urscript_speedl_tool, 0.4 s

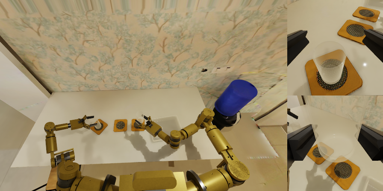R -54 958 513, -64 34 69, 73 0 68, 62. L -507 1126 586, 76 47 45, 52 -2 -85, 87. Camera 1281, -2 78 62, 100 2 0

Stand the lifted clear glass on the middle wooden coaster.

speedl(in_tool([0.000, 0.000, 0.000, 0.00, 0.00, 0.00]), a=5) # right
rq_move(110) # right
speedl(in_tool([0.367, 0.263, 0.287, -0.65, 0.08, 0.12]), a=5) # left
rq_move(9) # left
